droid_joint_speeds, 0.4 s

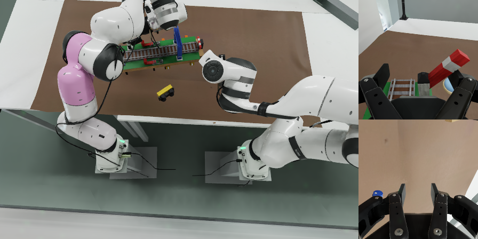R joints 59 -33 -5 -150 -44 115 -13, 329 -176 194, 50 -27 -82, 86 6 50, 45. L joints -25 25 -14 -95 53 62 -141, 501 340 201, -20 93 -31, 98 21 0, 87. Camera -195 18 1042, 30 1 -95, 5 -100 1

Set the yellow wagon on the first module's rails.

[-0.01, 0.27, -0.10, 0.11, 0.24, -0.24, -0.04, 0.38, -0.15, 0.22, 0.00, 0.39, 0.02, -0.20, 0.06, 0.00]
